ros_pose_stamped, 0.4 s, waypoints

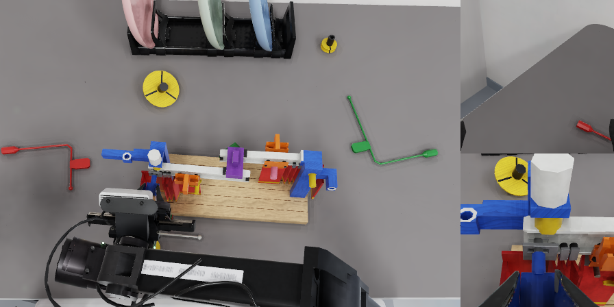R 241 116 159, 88 -6 -47, -6 -100 0, 21. L 161 431 274, 75 54 -38, 60 -80 6, 85. Camera -5 9 853, 42 -4 -91, 0 -100 4
right_pose: {position: {x: 0.2412, y: 0.1157, z: 0.1591}, orientation: {x: 0.857, y: -0.027, z: 0.515, w: 0.017}}
right_gripper: {position: 0.0210}
left_pose: {position: {x: 0.1609, y: 0.4312, z: 0.2738}, orientation: {x: -0.783, y: -0.280, z: -0.534, w: 0.151}}
left_gripper: {position: 0.0852}

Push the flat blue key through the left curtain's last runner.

right_pose: {position: {x: 0.2438, y: 0.1155, z: 0.1592}, orientation: {x: 0.857, y: -0.025, z: 0.515, w: 0.017}}
right_gripper: {position: 0.0000}
left_pose: {position: {x: 0.1610, y: 0.4310, z: 0.2738}, orientation: {x: -0.783, y: -0.280, z: -0.535, w: 0.151}}
left_gripper: {position: 0.0858}
